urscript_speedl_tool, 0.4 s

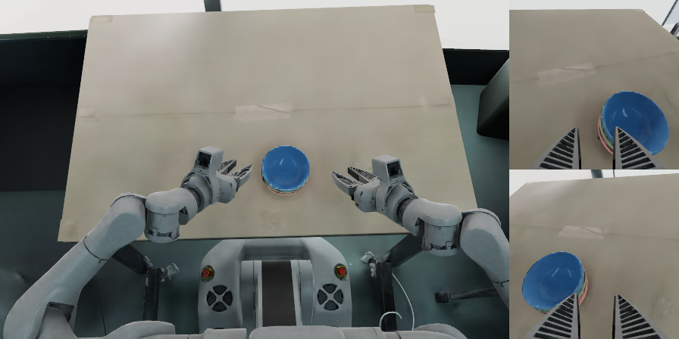R 205 1074 428, -39 69 61, 91 21 35, 39. L -56 1075 451, 41 69 59, 90 -20 -39, 38. Camera 1252, -2 92 38, 100 2 0

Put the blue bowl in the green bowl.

speedl(in_tool([0.000, 0.000, 0.000, 0.00, 0.00, 0.00]), a=5) # right
rq_move(171) # right
speedl(in_tool([-0.001, 0.001, -0.002, 0.00, 0.00, 0.00]), a=5) # left
rq_move(170) # left
